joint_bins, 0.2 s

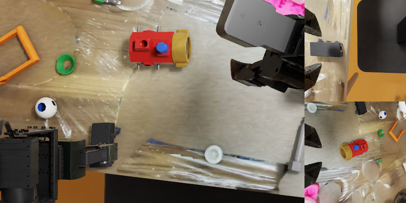R joints -87 -73 128 -131 -54 24 2, 283 -149 152, 18 53 -83, 94 -34 -1, 30. L joints -34 53 -99 -131 -73 1 -77, 137 114 60, 10 0 -100, 1 100 0, 57. Camera 146 -210 901, 8 25 -96, 2 -97 -25

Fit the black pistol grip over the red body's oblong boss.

128 128 128 128 128 128 128 84 130 124 125 131 122 128 126 151
